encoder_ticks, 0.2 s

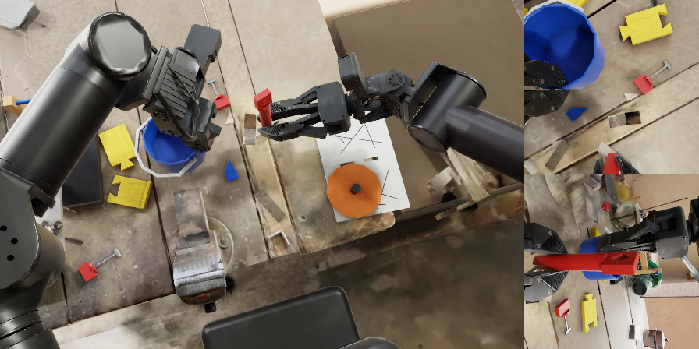R joints -65 -53 88 -83 -65 -7 46, 497 -68 97, 13 93 -33, 98 -18 -12, 21. L joints -100 13 -103 -54 152 79 51, 488 61 106, -2 -1 -100, -52 -86 1, 4. Camera 206 16 890, 24 -6 -97, -26 -97 0
1308,1444,3051,1104,1312,1967,2569,21,911,2197,880,1439,3777,2949,2629,4

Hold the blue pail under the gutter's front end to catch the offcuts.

1308,1444,3051,1104,1312,1967,2569,0,883,2203,900,1406,3771,2997,2620,0
